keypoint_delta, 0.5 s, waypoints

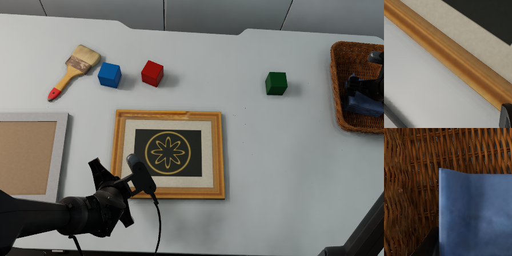R 557 810 494, 9 93 37, 98 0 -22, 99. L -139 793 207, -11 88 46, 49 45 -75, 0. Camera 852, 5 91 42, 100 -6 0

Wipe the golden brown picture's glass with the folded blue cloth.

R500500499539501490460502508 L500500500
